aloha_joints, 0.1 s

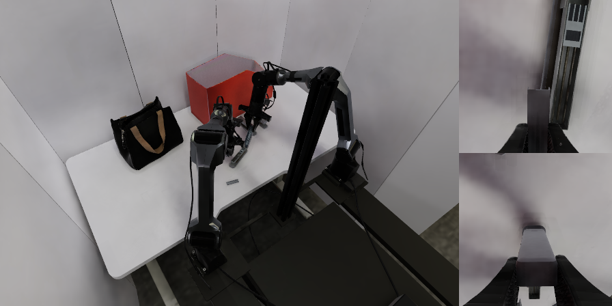R joints 16 115 -84 18 67 78, 339 -116 102, -14 27 -95, -92 -40 2, 23. L joints -42 121 -91 -5 64 21, 302 21 69, -10 -6 -99, -86 -50 12, 11. Camera -331 437 992, 53 -35 -78, -55 -84 0
[-0.728, 2.112, -1.582, -0.087, 1.123, 0.363, 0.11, 0.283, 2.012, -1.461, 0.322, 1.173, 1.366, 0.23]

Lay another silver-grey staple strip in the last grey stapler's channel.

[-0.751, 2.130, -1.575, -0.109, 1.101, 0.401, 0.09, 0.283, 2.012, -1.461, 0.322, 1.173, 1.366, 0.17]
